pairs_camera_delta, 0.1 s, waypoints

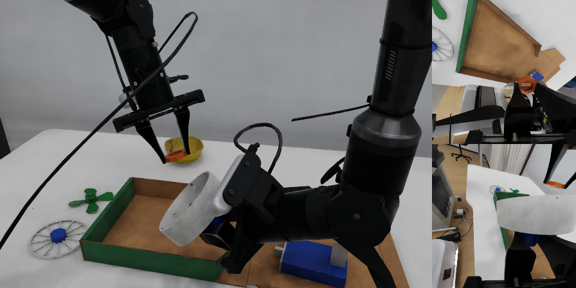R -2 118 507, -70 24 68, 43 -62 66, 34. L -68 11 569, 30 91 28, 92 -35 15, 35. Camera 435, 0 -89 -45

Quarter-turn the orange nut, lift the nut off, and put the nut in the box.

R: rotation rx=-0.2 ry=+0.1 rz=-0.2 grip=-34 | L: position x=+7 y=+38 z=+56 rotation rx=+9.0 ry=+12.2 rz=+18.2 grip=-35
